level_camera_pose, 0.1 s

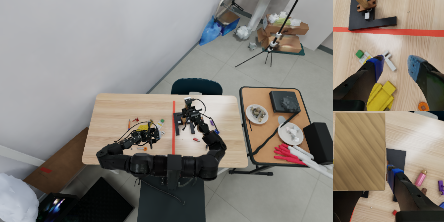R 129 1089 572, -14 75 64, 97 -2 24, 18. L -53 1155 415, 64 70 32, 11 32 -94, 30. Camera 1328, 0 89 46, 100 0 0
R532772393486575564597498524018 L487789354564570532511532406030

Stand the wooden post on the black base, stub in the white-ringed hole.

R532773393485576564597498524000 L487789354564570532512532406031
